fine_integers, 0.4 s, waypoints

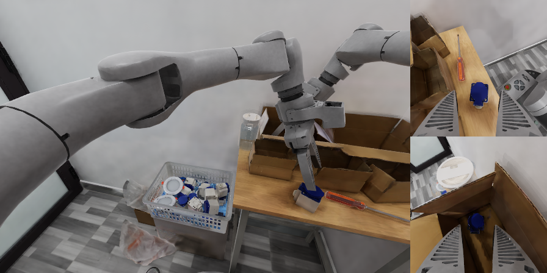R 646 -294 110, 16 38 -91, 75 -65 -14, 68. L 384 -294 120, -26 -40 -88, -79 61 -4, 93. Base. Camera 42 27 470, 84 -1 -54, -1 -100 0
64600,-29447,10957,-25771,-11361,-4421,6805,38392,-29364,12008,11811,-24239,3506,9297,0,0,0

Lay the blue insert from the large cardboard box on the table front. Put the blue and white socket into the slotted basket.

65370,-27377,5696,-25501,-11899,-4103,6871,38115,-30066,5930,11070,-24626,3743,8652,-16,2,-7
